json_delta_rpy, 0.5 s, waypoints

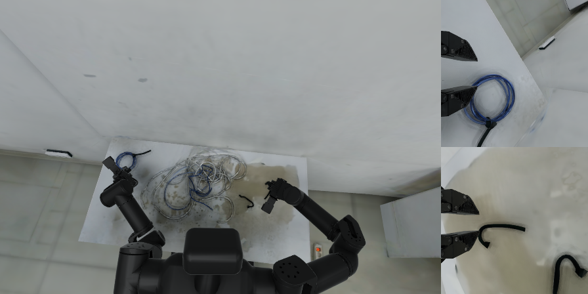R 451 -298 61, 31 -14 -94, 43 90 0, 27. L 441 550 77, 38 48 -79, 78 -63 -1, 42. Camera 69 -16 1363, 41 2 -91, 10 -100 2

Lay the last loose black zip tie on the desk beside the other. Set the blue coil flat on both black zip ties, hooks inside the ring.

{"right": {"position": {"x": -15.4, "y": 10.4, "z": -27.9}, "rotation": {"roll": -0.1, "pitch": 0.0, "yaw": 0.0}, "grip": 0.26}, "left": {"position": {"x": 29.5, "y": 35.9, "z": -27.6}, "rotation": {"roll": 0.2, "pitch": 0.1, "yaw": 0.1}}}
